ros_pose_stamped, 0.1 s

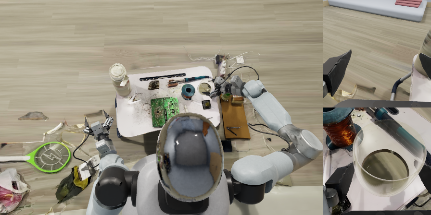R 541 -205 286, 37 66 -66, 87 -49 0, 81. L 339 394 438, 88 40 -26, 42 -91 0, 92. Camera -11 53 1513, 33 0 -94, -2 -100 -1
right_pose: {position: {x: 0.5413, y: -0.2052, z: 0.2861}, orientation: {x: -0.786, y: -0.459, z: -0.358, w: 0.211}}
right_gripper: {position: 0.0810}
left_pose: {position: {x: 0.3392, y: 0.3940, z: 0.4382}, orientation: {x: -0.775, y: -0.171, z: -0.594, w: 0.128}}
left_gripper: {position: 0.0922}

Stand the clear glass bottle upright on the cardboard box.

right_pose: {position: {x: 0.5438, y: -0.2038, z: 0.3267}, orientation: {x: -0.783, y: -0.460, z: -0.362, w: 0.212}}
right_gripper: {position: 0.0404}
left_pose: {position: {x: 0.3392, y: 0.3940, z: 0.4381}, orientation: {x: -0.775, y: -0.170, z: -0.594, w: 0.128}}
